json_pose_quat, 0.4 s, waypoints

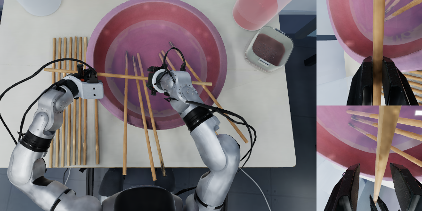R 384 -14 212, 39 36 -84, -92 8 -39, 36. L 400 158 202, 67 -39 -64, -68 5 -74, 9. Camera 155 4 859, 21 -7 -97, -1 -100 7
{"right": {"position": [0.384, -0.014, 0.212], "rotation": [0.280, -0.679, 0.679, -0.011], "gripper": 0.036}, "left": {"position": [0.400, 0.158, 0.202], "rotation": [0.154, -0.565, 0.706, -0.397], "gripper": 0.009}}

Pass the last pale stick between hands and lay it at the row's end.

{"right": {"position": [0.358, -0.029, 0.255], "rotation": [0.294, -0.650, 0.701, 0.002]}, "left": {"position": [0.397, 0.169, 0.198], "rotation": [0.141, -0.598, 0.682, -0.396], "gripper": 0.000}}
